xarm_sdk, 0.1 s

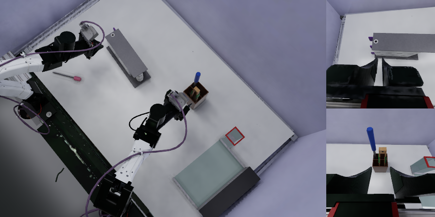R 471 -165 190, 97 4 -23, 4 -100 -1, 55. L 371 267 141, 91 -6 -41, -7 -100 -1, 12. Camera 199 -348 1356, 15 18 -97, 75 -66 0
right.set_servo_cartesian([470.7, -165.2, 189.8, -178.6, -76.6, 0.9])
right.set_gripper_position(544)
left.set_servo_cartesian([371.4, 267.3, 141.4, -178.8, -65.6, -5.2])
left.set_gripper_position(115)

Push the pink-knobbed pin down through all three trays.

right.set_servo_cartesian([450.9, -166.5, 201.8, -179.9, -76.3, 0.9])
right.set_gripper_position(548)
left.set_servo_cartesian([329.7, 262.2, 106.3, -171.0, -48.7, -17.0])
left.set_gripper_position(167)
